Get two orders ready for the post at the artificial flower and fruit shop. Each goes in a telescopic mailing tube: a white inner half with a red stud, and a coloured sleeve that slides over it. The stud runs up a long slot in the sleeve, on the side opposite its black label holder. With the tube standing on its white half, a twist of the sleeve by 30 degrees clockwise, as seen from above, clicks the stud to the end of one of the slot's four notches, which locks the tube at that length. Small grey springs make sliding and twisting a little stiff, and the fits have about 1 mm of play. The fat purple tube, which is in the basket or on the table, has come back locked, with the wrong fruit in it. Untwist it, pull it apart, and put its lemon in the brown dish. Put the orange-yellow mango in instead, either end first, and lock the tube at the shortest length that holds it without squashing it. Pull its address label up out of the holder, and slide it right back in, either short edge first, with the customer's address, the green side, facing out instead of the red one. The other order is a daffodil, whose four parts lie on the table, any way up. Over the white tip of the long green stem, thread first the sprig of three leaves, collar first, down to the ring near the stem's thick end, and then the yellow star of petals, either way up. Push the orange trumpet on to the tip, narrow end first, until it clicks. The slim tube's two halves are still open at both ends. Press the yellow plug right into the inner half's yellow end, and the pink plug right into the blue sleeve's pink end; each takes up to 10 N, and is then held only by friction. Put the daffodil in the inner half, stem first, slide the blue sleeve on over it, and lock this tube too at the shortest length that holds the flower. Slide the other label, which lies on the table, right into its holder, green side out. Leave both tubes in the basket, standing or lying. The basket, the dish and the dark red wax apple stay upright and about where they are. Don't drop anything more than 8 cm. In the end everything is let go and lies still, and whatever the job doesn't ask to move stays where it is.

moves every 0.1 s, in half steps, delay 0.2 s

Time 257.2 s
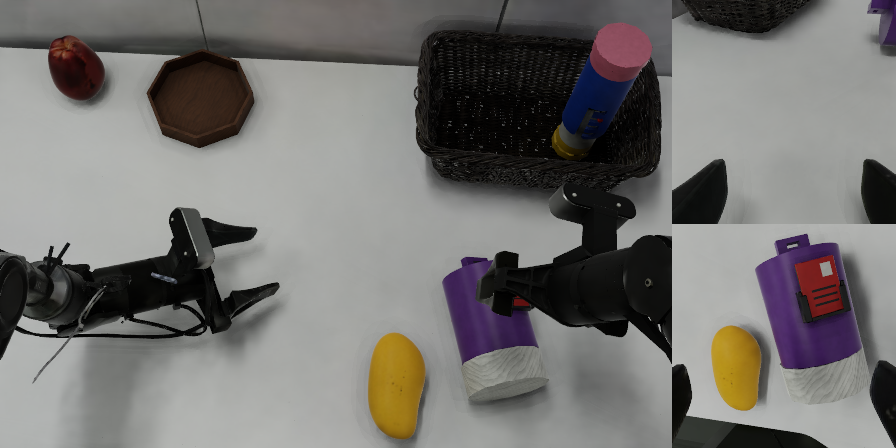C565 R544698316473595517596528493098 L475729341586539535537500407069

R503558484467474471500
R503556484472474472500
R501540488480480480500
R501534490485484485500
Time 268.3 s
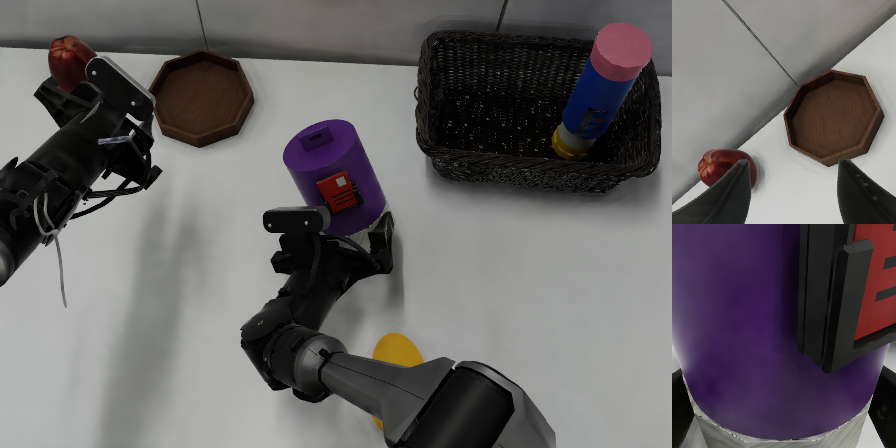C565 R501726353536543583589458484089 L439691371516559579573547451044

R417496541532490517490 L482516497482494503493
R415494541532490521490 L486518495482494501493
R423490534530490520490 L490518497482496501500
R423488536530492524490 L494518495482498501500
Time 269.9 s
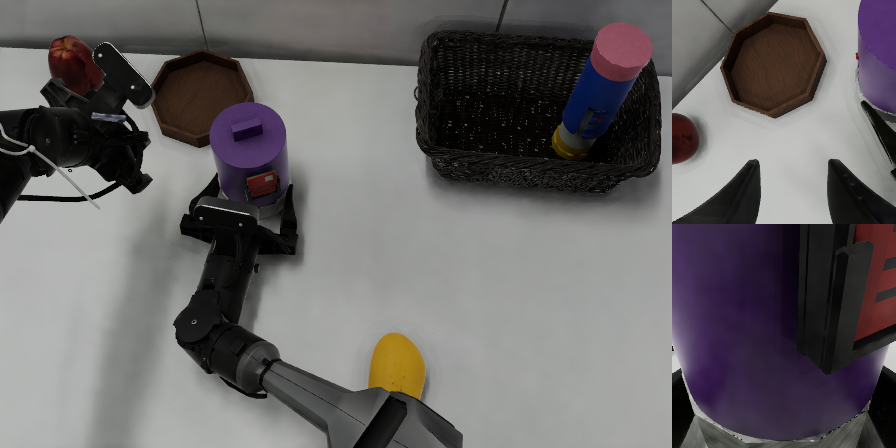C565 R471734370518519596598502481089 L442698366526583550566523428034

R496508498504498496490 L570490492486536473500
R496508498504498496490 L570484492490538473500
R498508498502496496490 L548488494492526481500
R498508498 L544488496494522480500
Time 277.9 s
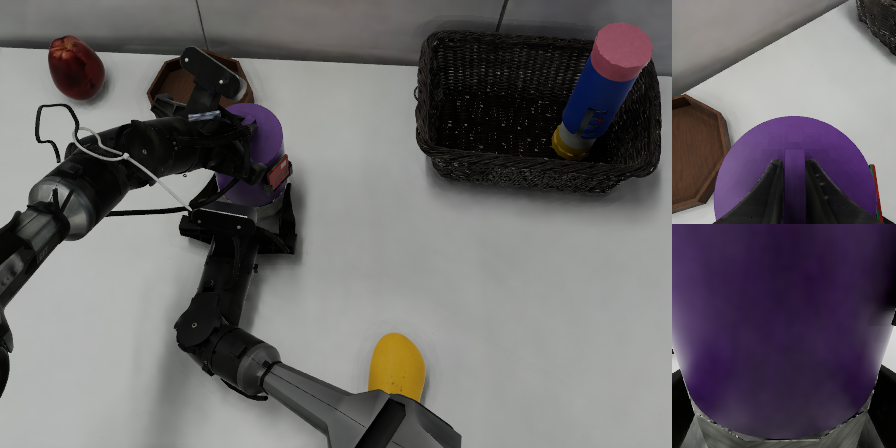C565 R470734370517517597599500483089 L471702370543570557578502438010

R500508498
R500508498
R500508498
R500506498
R500506498
R500506498
R500506498
R500506498
R500506500
R500506498
R500506498
R500506498
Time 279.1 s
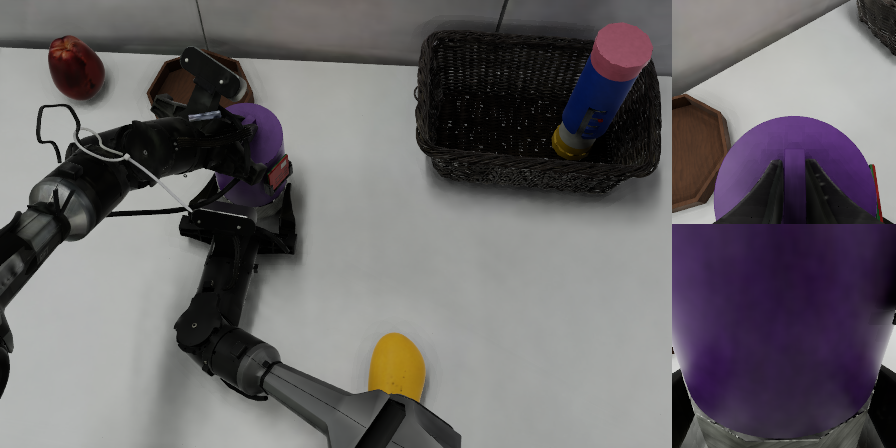C565 R470734370517517597598500483089 L471702370543570557579502438010

R500506500
R500506498 L500490500
R500506498 L500480502
R500506498 L500470502
R502506500 L500460502502500500491
R502506500 L502450502
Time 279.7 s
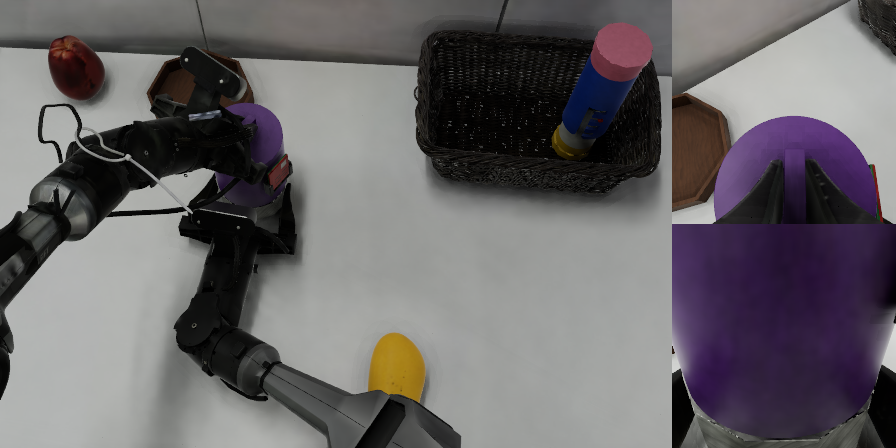C565 R470734370517517597599500483089 L471702370542571557579502439010

R502506500 L502442504506502498491
R502506500 L504432506508502495491
R502506502 L507424507508502495491
R504506502 L507420507508500495491
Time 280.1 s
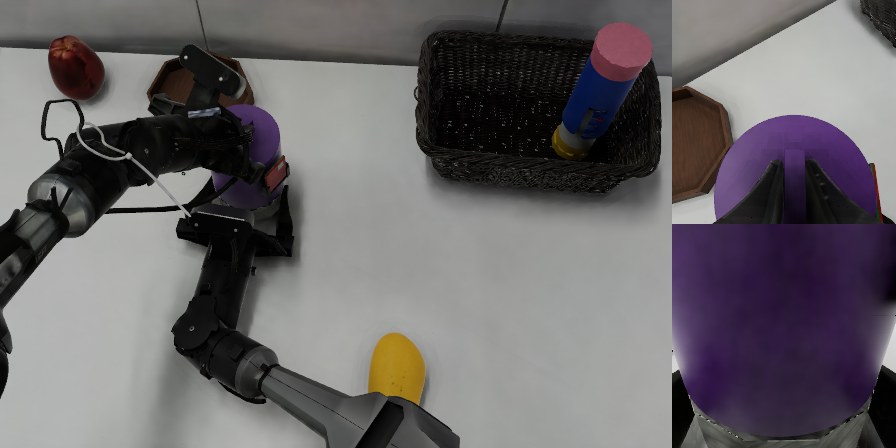C565 R469734369517517597599500483089 L471701369541573555579502438010

R502506502 L507420507510500495491
R502506502 L507422507510500495491
R502506502 L507424507510500495491
R502506502 L507422509510500495491
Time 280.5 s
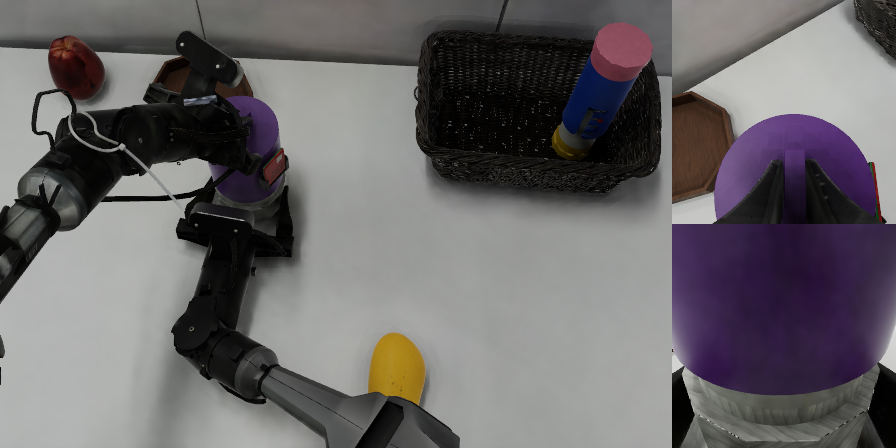C565 R469734369517517597599500483089 L470695369541573554579501438010

R502506504 L507420509510500495491
R502506504 L509416509509502493491
R502506504 L509414507509502493491
R502506504 L509416507511500493491
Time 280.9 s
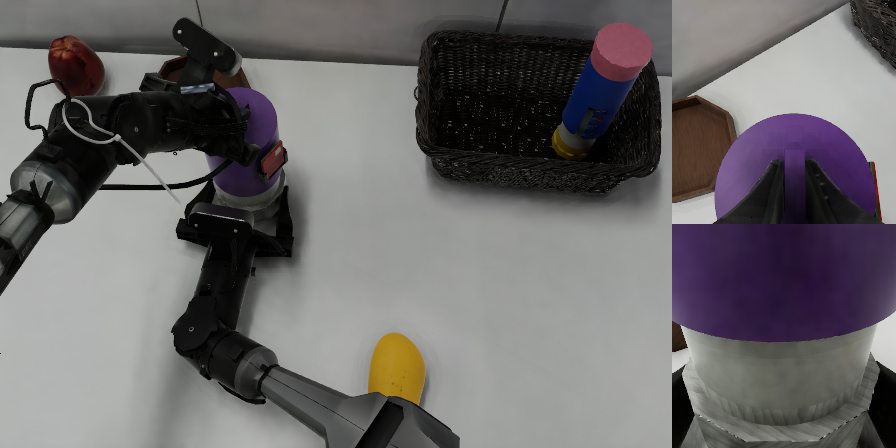C565 R469734369517517597599500483089 L470691369541574553578501438010

R502506504 L509422507511500493491
R502496504502500500490 L509418509511500493491
R500486506 L507418509512500495491
R500488506 L501434514512500497491
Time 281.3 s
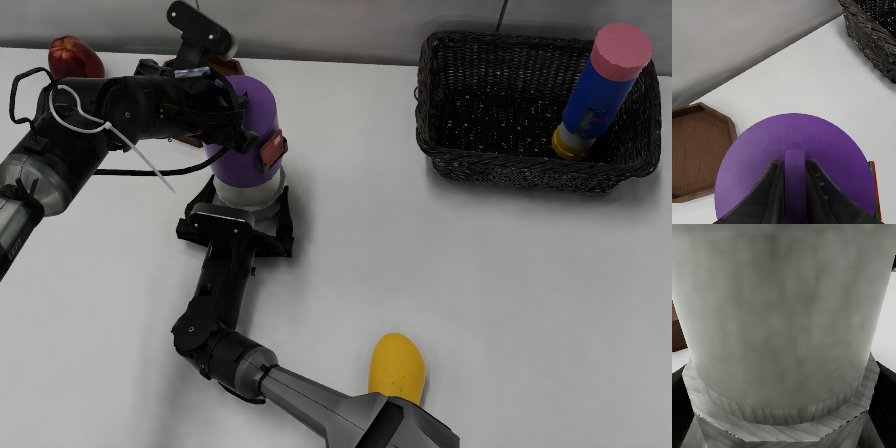C565 R469734369517517597599500483089 L472684368542574552578499438010

R500490504 L495448516514500499491
R500490506 L494458519514500501491
R502490506 L494462521514500501491
R502490506 L496462520516500501491
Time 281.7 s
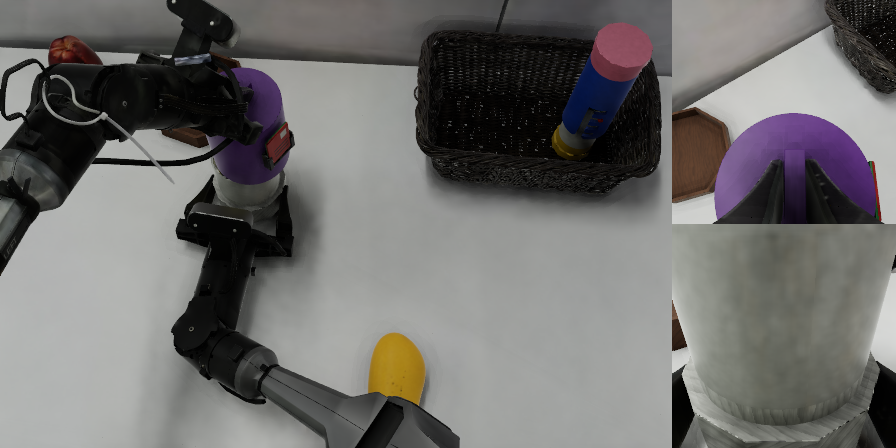C565 R469734369517517597599499483089 L472680367543574551579497438010

R502490506 L496462520516502499491
R502490504 L497468518514502499491
R502492504 L497474516512500499491
R502492504 L495484512508498499491
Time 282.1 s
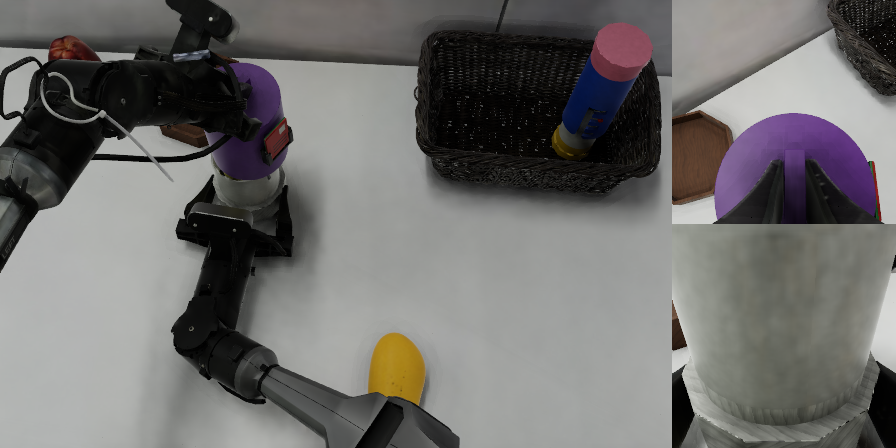C565 R469734369517517597599499483089 L472677368543573553578500437010

R502492504 L495492506
R502492504 L496498502
R502492504
R502492504
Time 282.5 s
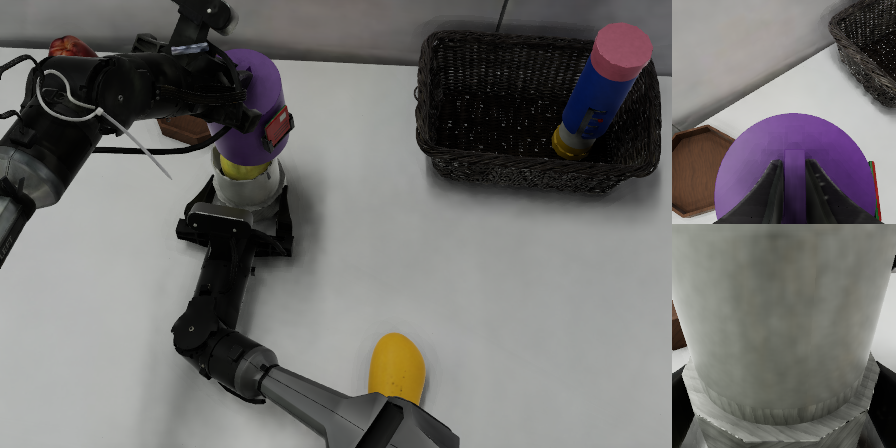C565 R469734369517517597599499483089 L472675369543571556578501438010

R502492504
R502492504
R502492504
R502492504
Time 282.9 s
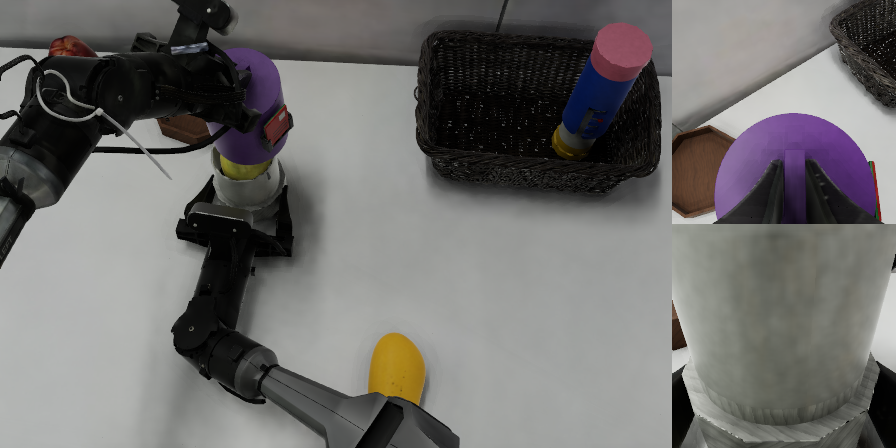C565 R469734369517517597599499483089 L472675369543571556578502438010

R502492504502500502514 L480498504
R502492504502500502511 L462494507
R500488502504502500508 L448474506502502500491
R500486502 L444456501
R500486500 L451448494502504498491
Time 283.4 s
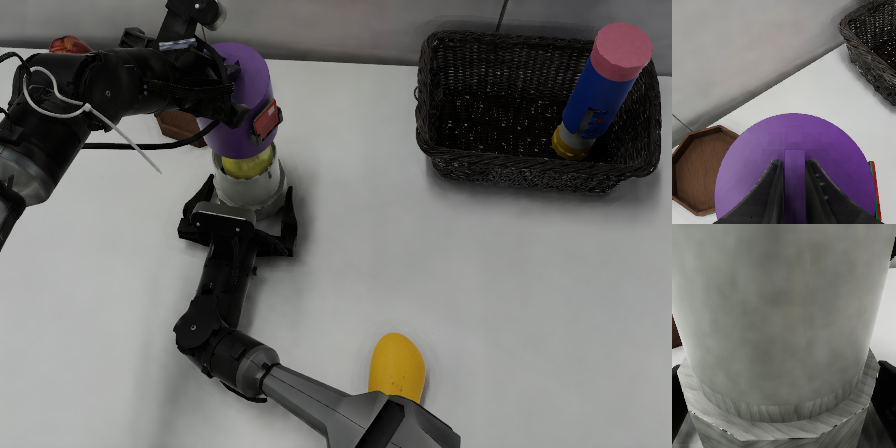C565 R469735370516518597599501483098 L467674371542570558579504439010

R493486489503498494500 L451454492
R488486477503498490500 L447466492500506498491
R485486461505496484500 L444502499496508500491
R480484449506494477500 L442530503494508502491
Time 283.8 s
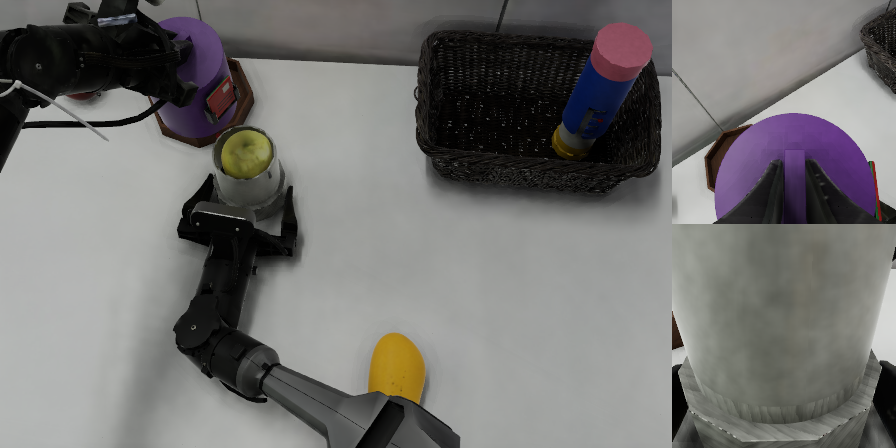C565 R470735369516518597599501483099 L456665372542568560579505438010

R480484455506494479500 L462532501494506500491
R479486464505494484500 L470554500490506499491
R481488469503494484500 L470574502486506499491
R481488469503494484500 L466590507486506499491
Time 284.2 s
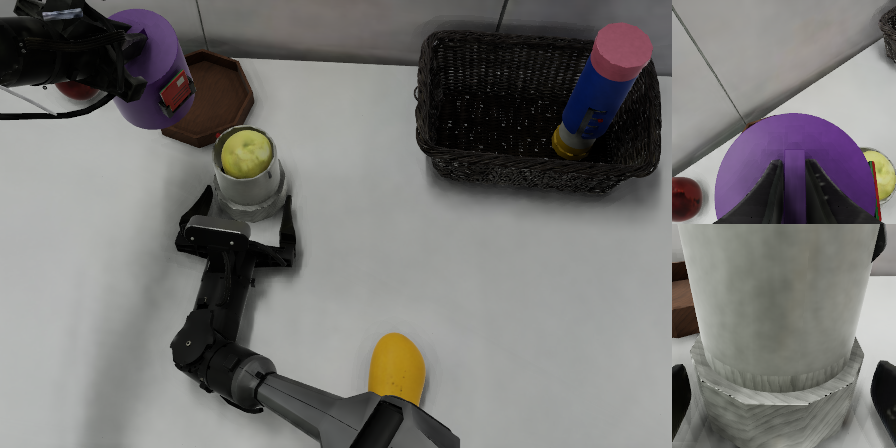C565 R469734365516515597599495484099 L446666374542568560578508437010

R482488473505494486500 L478570504488504499491
R482490479505494488500 L476568504490502497491
R485492483503496490500 L472570504490500497491
R485494485503496492500 L468582505490500497491
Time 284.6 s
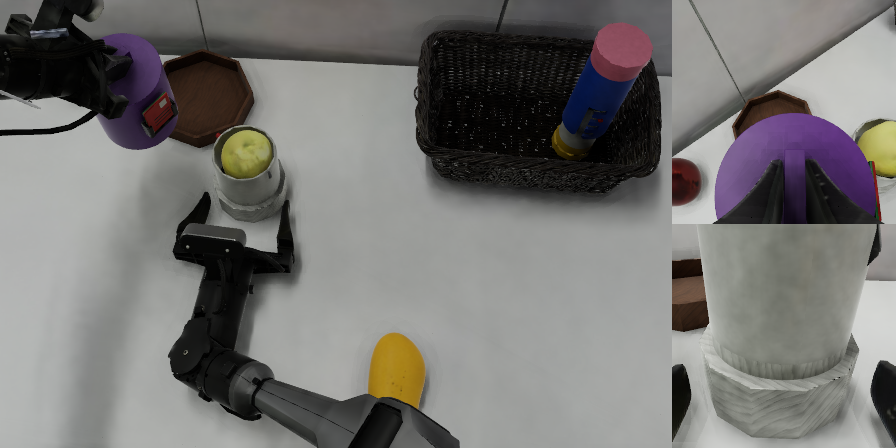C565 R469733363516514598599492486099 L440677374542572556576506436010

R485494485503496492500 L478566502490500497491
R485494485501496492500 L476568498492500497491
R487494487501496492500 L472572496492500497491
R489496491501496494500 L468584497490500497491
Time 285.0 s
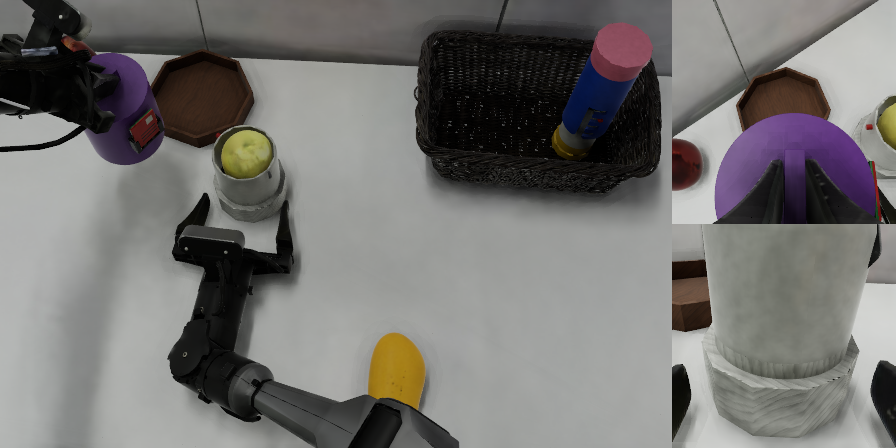C565 R468733362515514598599491486099 L434687375541574554577504436010

R492498495 L467594495490500497491
R496498498 L469596494492500495491
L483570493494500495491
L498562496494500495491
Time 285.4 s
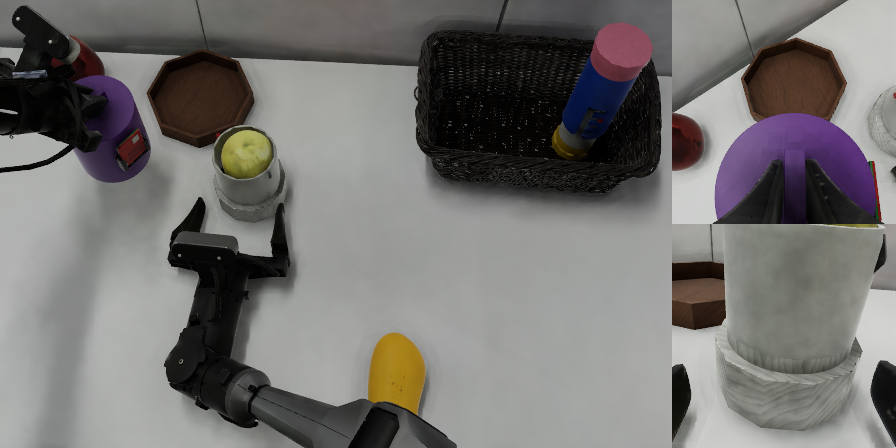C565 R467732361515512598598489487099 L428699375540575552577503436010

L506560496496500494491
L510558495496502494491
L511552491494502495491
L511536491494502495491
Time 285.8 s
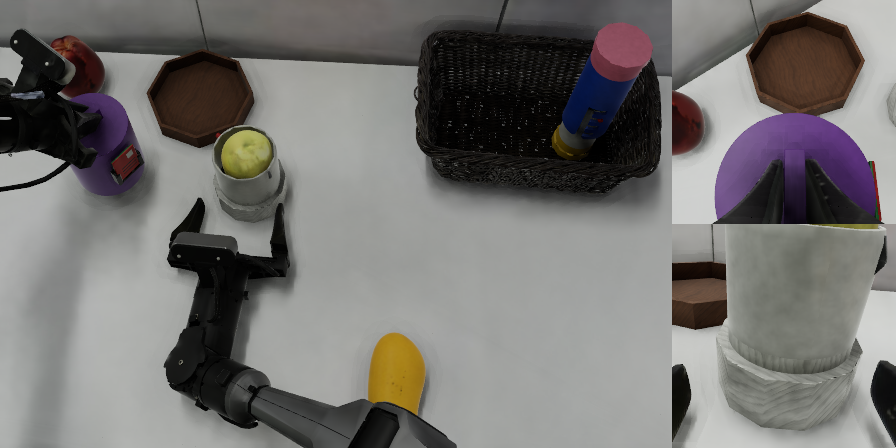C565 R467732361514512598598488487099 L426707375540575553577503437010

L511522491494500495491
L511516491494500495491
L511516491493500493491
L513516491493502493491
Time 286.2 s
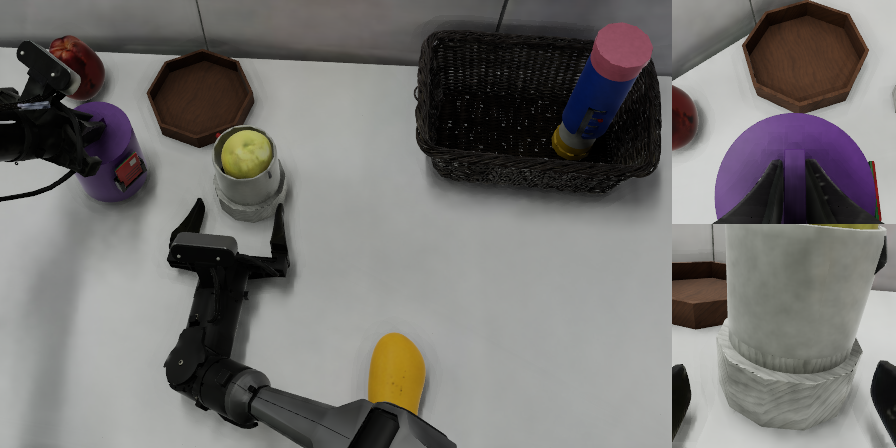C565 R467732361514512598598488487099 L426710375540575553577504437010

L513516491494502495491
L511514491494502495523
L509510491496502496523
L507506493498502496516
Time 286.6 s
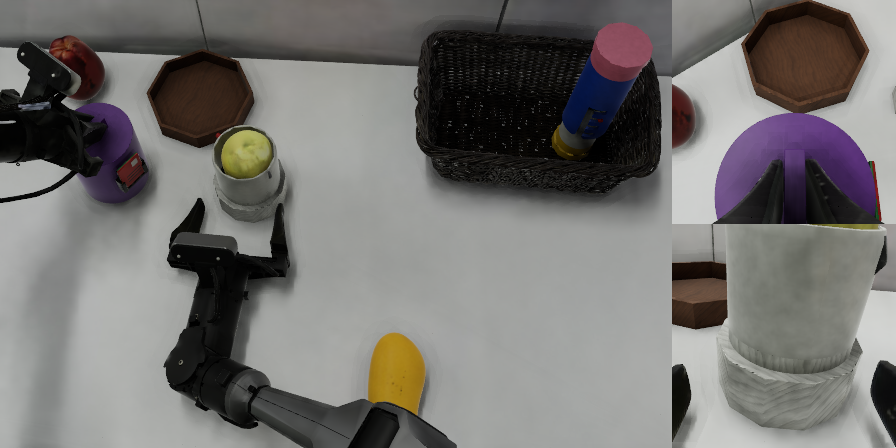C565 R467732361514512598598488487099 L426711375540575552578502437016

L507508493
L505506494
L504506496
L502504498
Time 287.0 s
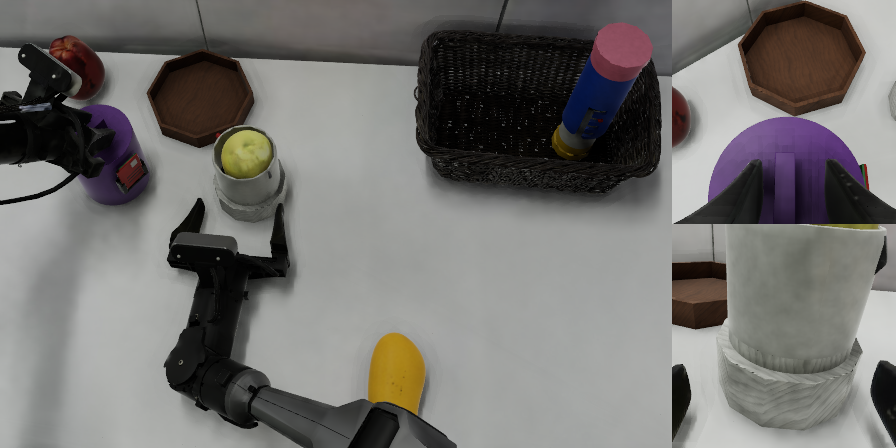C565 R467732361514512598598488487099 L427711375541575552578501437031

L491488487
L482470477
L473452466
L465440461
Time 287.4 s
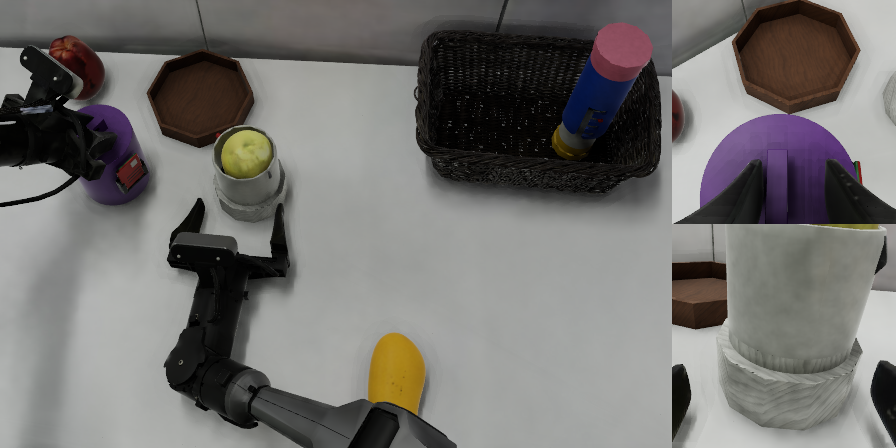C565 R467732361514512598598488487099 L427710373543575550577499436031

L487448469498506504510
L512462479496512504510
L544478494495518506524
L569482506497524506519
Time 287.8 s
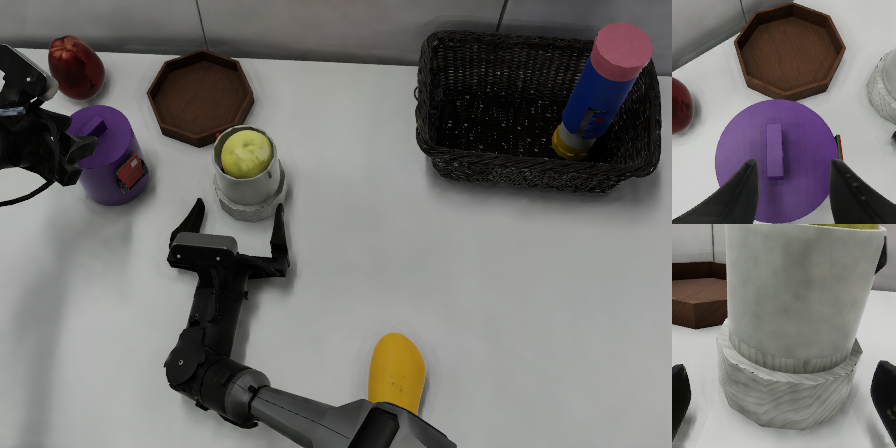C565 R467732361514512598598488487099 L424703368544576548575499434040

L569486510497524506509
L573494506495524508519
L575496504495526508519
L577496504495524508509
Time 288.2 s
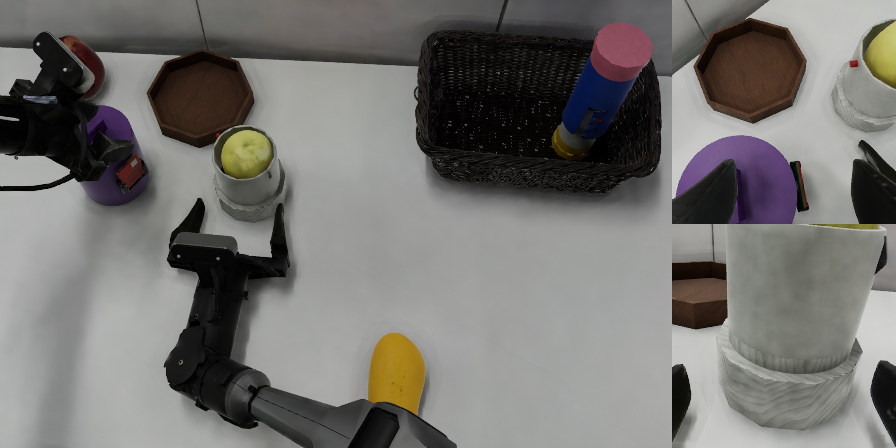C565 R467732361514512598598488487099 L436701369548578540565499424069

L578494500495524510508
L576492498495524512508
L570492496495522512500
L546492498497514508500
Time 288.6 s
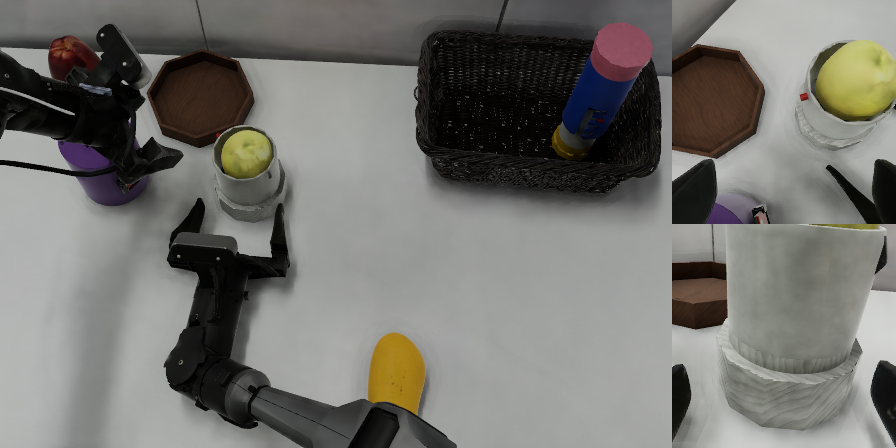C565 R467732361514512598598488487099 L450701368550582529552499415084

L536496497499510508500
L530498500499510508500
L530498500499508508500
L528498500499508508500
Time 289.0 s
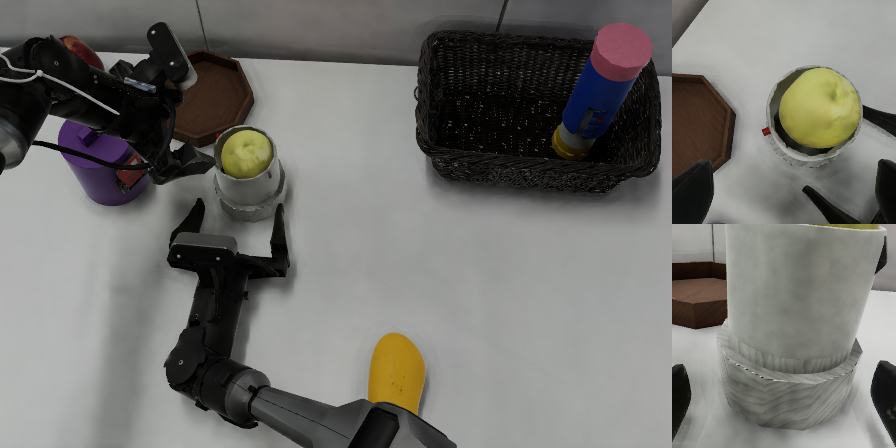C565 R467732361514512598598488487099 L458701367549584523544499410084

L522496502500506506500
L514496503
L510498505
L511502507
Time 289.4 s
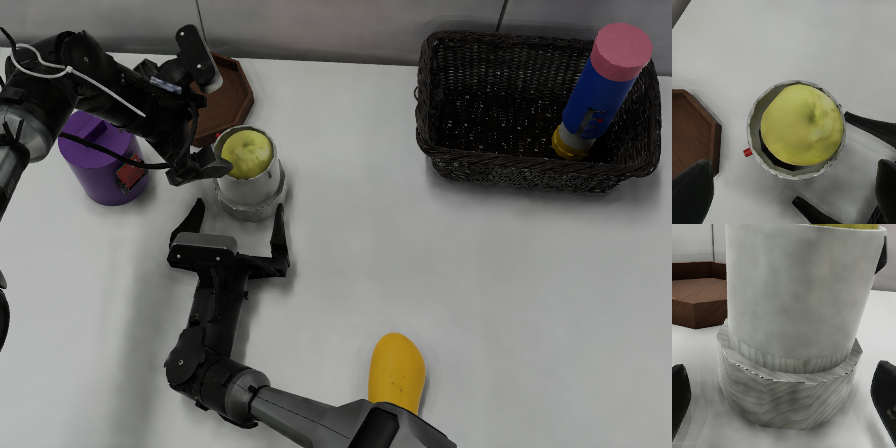C565 R467732361514512598598488487099 L463701366547586519540499408084

L511504509502500504500
L513506511
L509502509
L503498510
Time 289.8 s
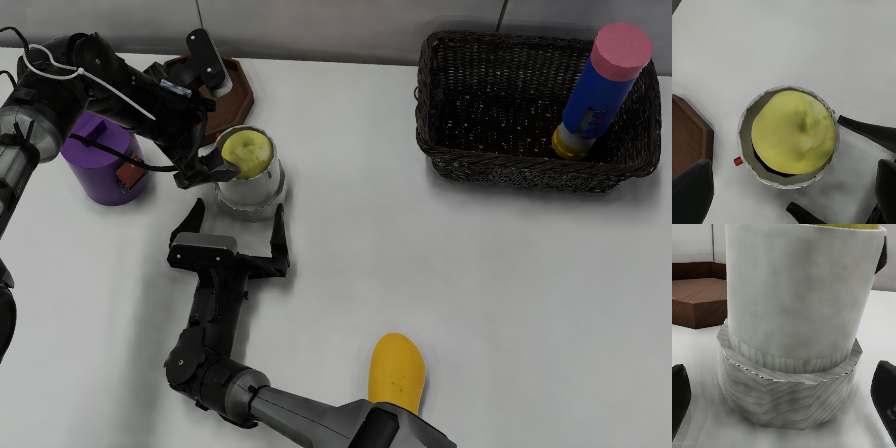C565 R467732361514512598598488487099 L465702366547587518538498408084

L499494510
L499494510
L499492510
L499494510
L499494510
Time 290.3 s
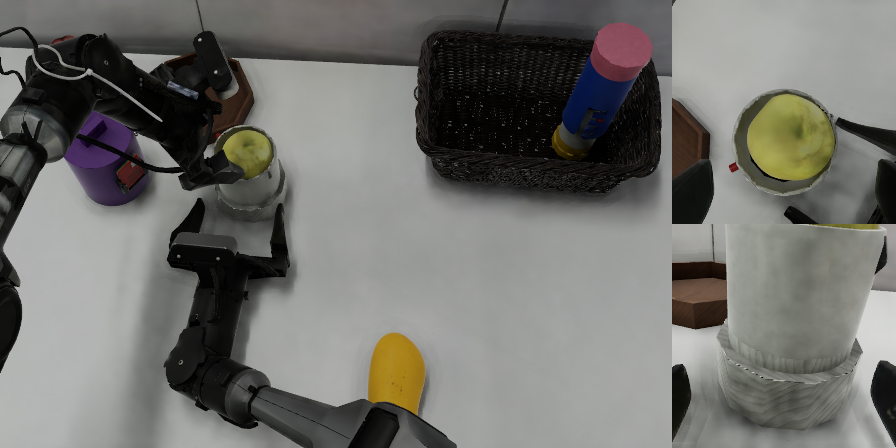C565 R467732361514512598598488487099 L465703366547587517538498408084

L501496508
L500498506
hold
hold
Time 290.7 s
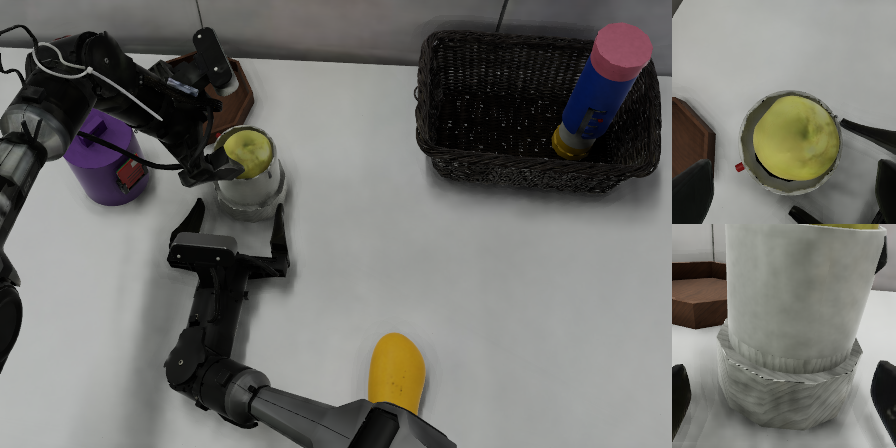C565 R467732361514512598598488487099 L465702366546587519539499408084

hold
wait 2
L510514503
L521526506
L521526506
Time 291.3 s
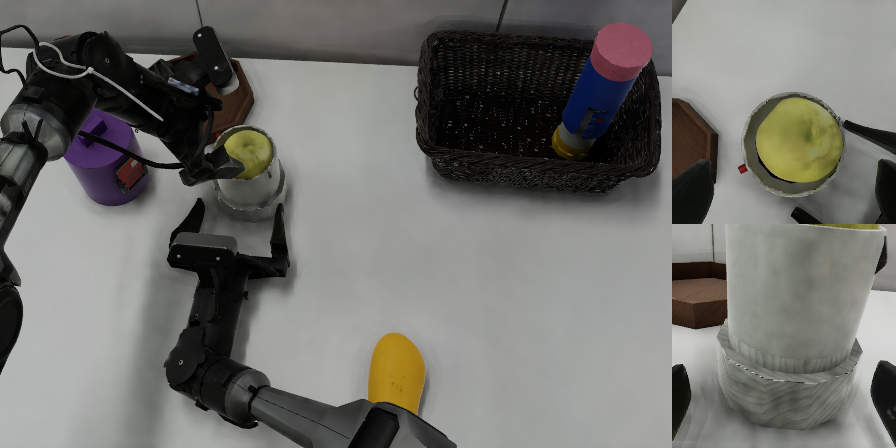C565 R467732361514512598598488487099 L465703367546587519539500408084

L518526504
L514522505
L512518505
L510518503
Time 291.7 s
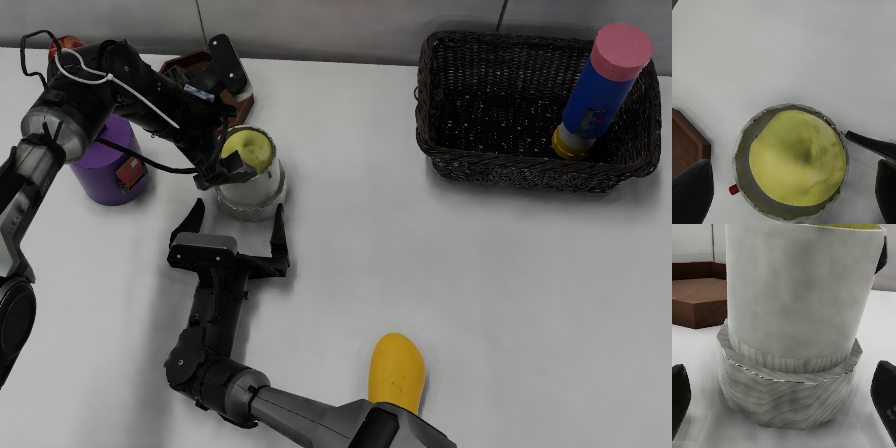C565 R467732361514512598598488487099 L469707368546587519539500408084

L508514501
L508512501
L508514501
L508516501
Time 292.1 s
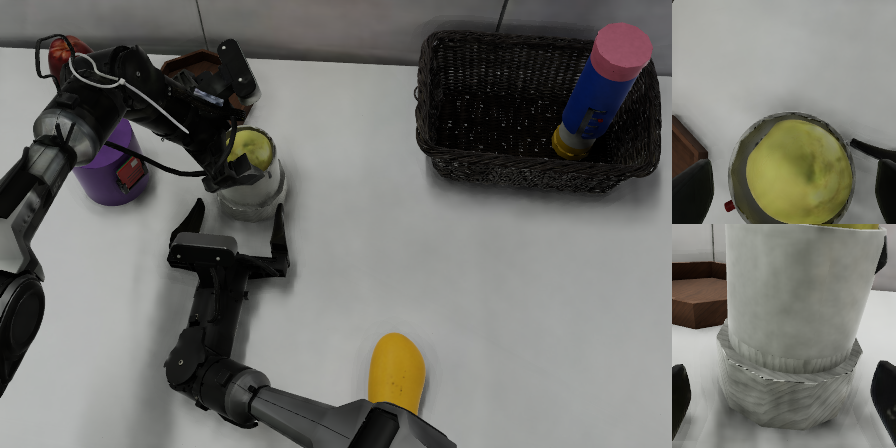C565 R467732361514512598598488487099 L470710369546587519539500408084

L506512501
L504506500
hold
hold
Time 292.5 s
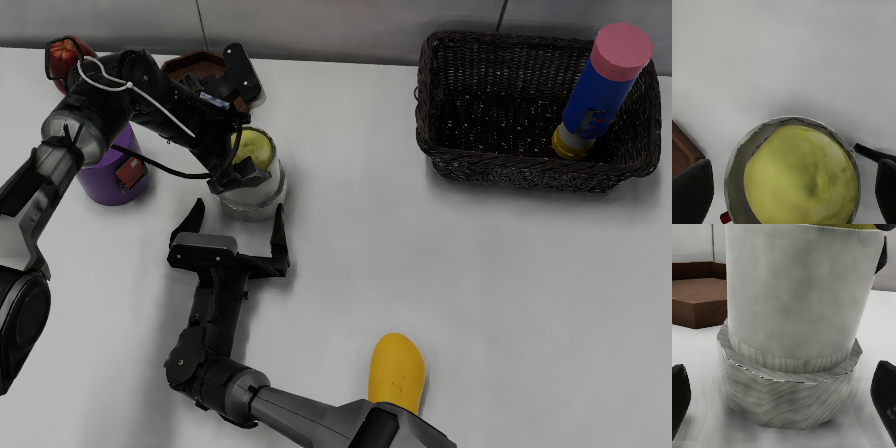C565 R467732361514512598598488487099 L471712369545587519539500408084

hold
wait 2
L502500498498500498460
L502500498498500498460
L502500498498502498468
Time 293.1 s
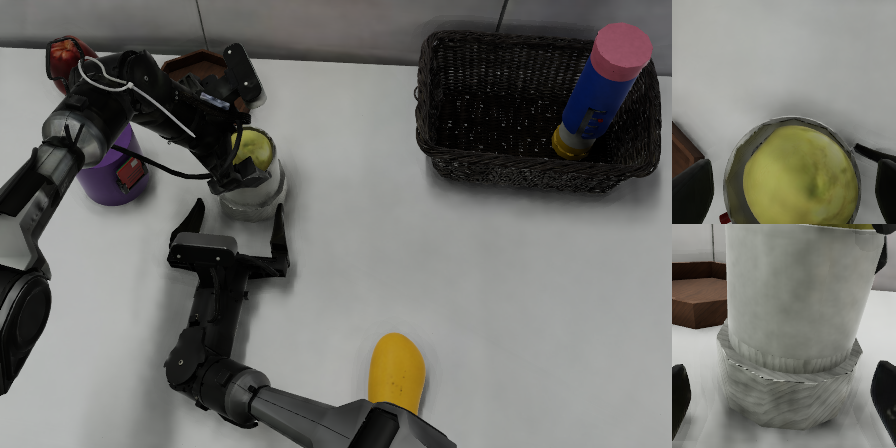C565 R467732361514512598598488487099 L471712369545587519539500408070

L500500498500502500484
L498500498500502500485
L498500498500500500485
L498500498500500500485
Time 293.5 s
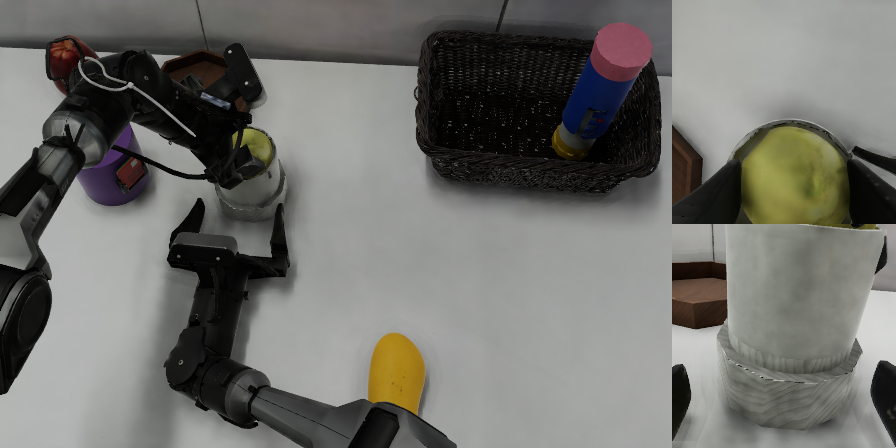C565 R467732361514512598598488487099 L471712369546587519539499408053

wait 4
R510496499494504499500 L500476500
R520492498488508499500 L500454502
R526484496484510499500 L500428500
R530474496482514501500 L498408500
R529462492484514503500 L494408504
R529448492484514505500 L493416507506498503490
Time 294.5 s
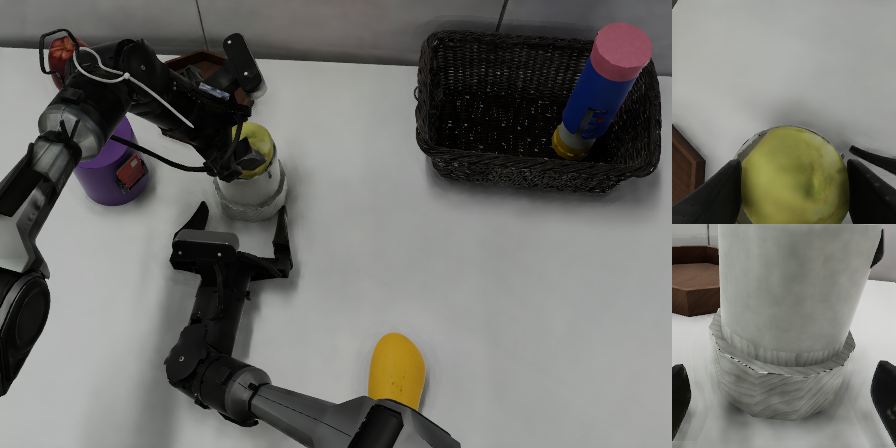C565 R469733360517522596598484487099 L472704369547586518539499408053

R531432485485514509500 L485438515510498505490
R529416482485514511500 L482452524515496507490
R530406475483516515500 L479466532519496508490
R530402469481514518500 L477474534519496508490
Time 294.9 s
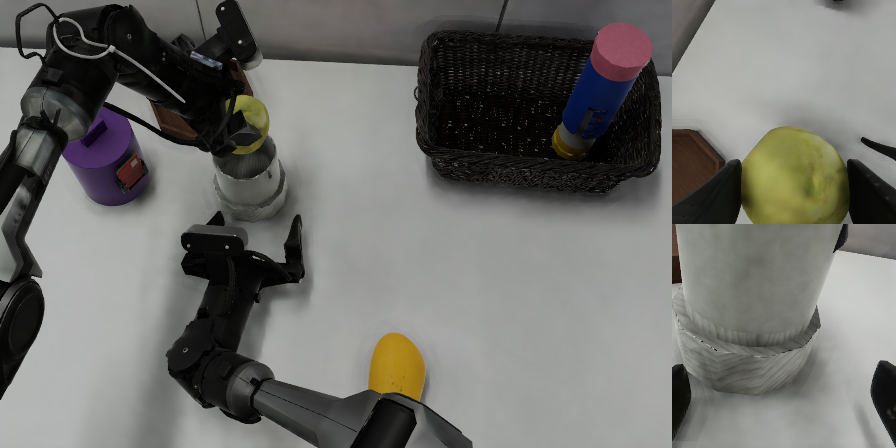C565 R474732356522535591596478485099 L471694371546586521538503408053

R535408461479514518500 L475482540521498510490
R540414455475514518500 L474486548523498510490
R548426448473514518500 L469500559527500514490
R551434442471514518500 L465514567532500517490
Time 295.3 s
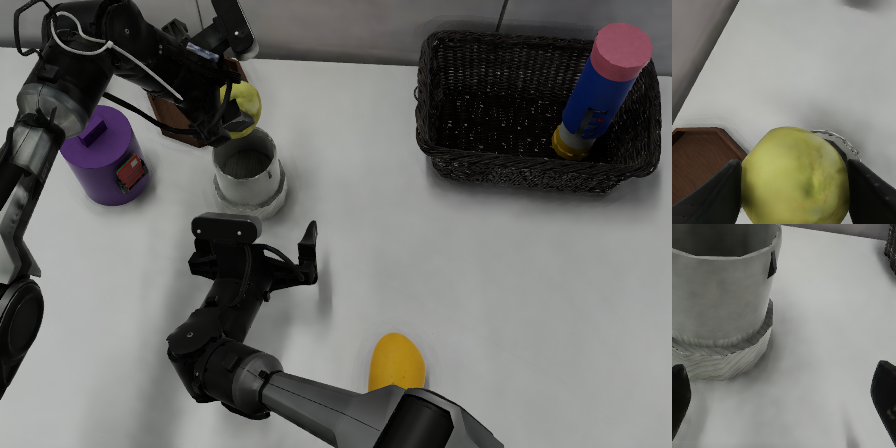C565 R480723348526551582596478484099 L469692374542586528538511408053

R537444459481512516500 L470516555525500516490
R535454463483512513500 L469528557524502518490
R539460463481512514500 L465540561526504522490
R543464462481514514500 L465544563526504522490
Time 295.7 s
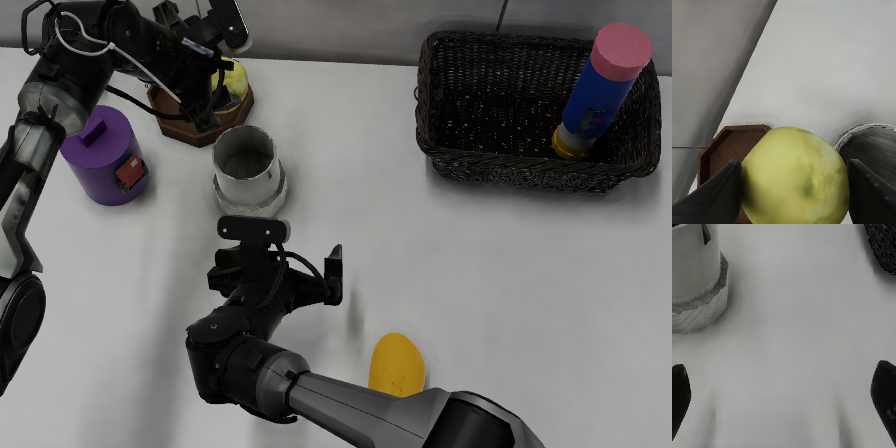C565 R486719339526565571596478484099 L465695382536585539536526410053

R543466462481514514500 L463548565528506524490
R547470462479516514500 L461552567528508526490
R542472468483516513500 L465544559526508524490
R543476466479516512500 L467544557526508524490
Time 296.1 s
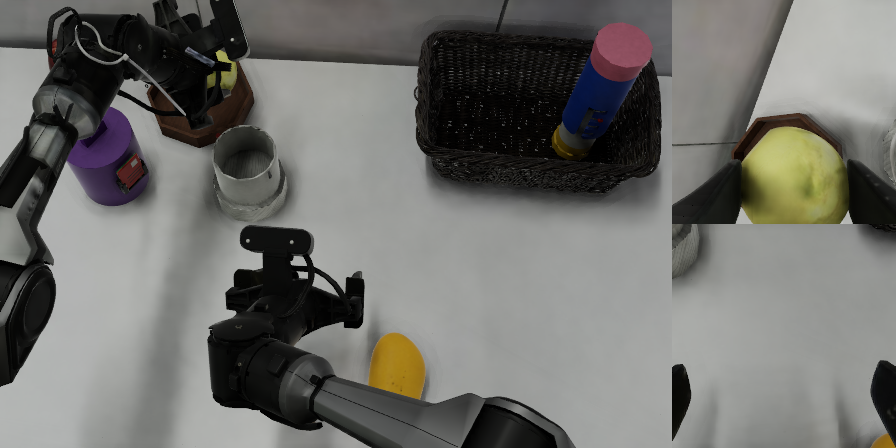C565 R493719330527576559596478485099 L460703391528583548528541413053

R547482460475518512500 L468544555526510524490
R551486456473518512500 L476550546524508518490
R549488458473520512500 L483558536517506513490
R541488462475518510500 L488560523511502507490
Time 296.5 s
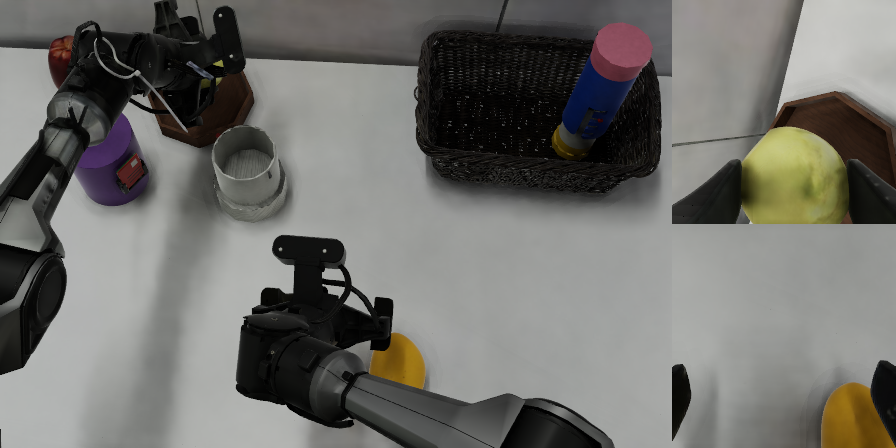C565 R501721321528586543596477484099 L456712398522580556517553417053

R535486467475518510500 L491556517508500505490
R532484473477516508500 L495542512506500503490
R530484475478516506500 L495528512506500501490
R531484481480516504500 L495512510
